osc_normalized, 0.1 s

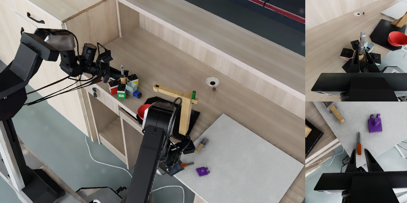R 367 -247 27, 47 -31 -83, -55 -83 1, 23. L 528 220 101, 67 -63 -39, -68 -73 1, 12. Camera -151 -547 1073, 50 43 -75, 65 -76 0

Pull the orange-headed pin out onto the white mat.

[0.000, 0.000, 0.000, 0.000, 0.000, 0.000, 0.55, 0.000, -0.002, -0.008, 0.000, 0.000, 0.000, 1.00]
